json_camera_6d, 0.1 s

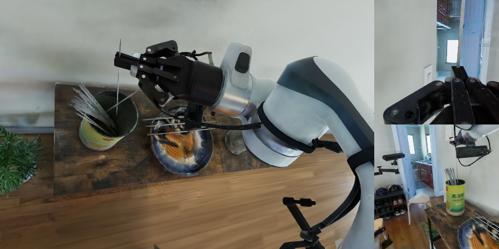R -106 -104 363, -94 -23 -24, -14 93 -35, 3. Camera 769, 49 -23 -84
{"arm": {"position": [-0.106, -0.104, 0.363], "rotation": [-0.305, 0.295, 0.905, -0.138, 0.927, -0.349], "gripper": 0.003}}

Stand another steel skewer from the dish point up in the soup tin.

{"arm": {"position": [-0.133, -0.081, 0.423], "rotation": [-0.307, 0.298, 0.904, -0.147, 0.924, -0.354], "gripper": 0.000}}
